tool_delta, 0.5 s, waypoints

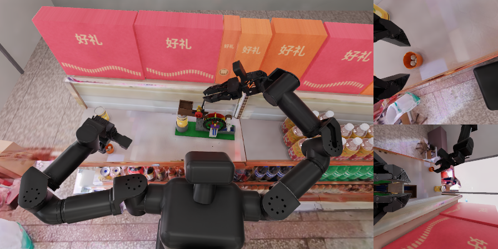R 97 777 638, -87 49 8, 10 1 100, 25. L -402 1018 501, -24 96 11, -42 0 -91, 65. Camera 1088, 1 85 53, 100 -1 0

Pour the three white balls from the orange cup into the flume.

R492500505502499499489 L500500500500500500501
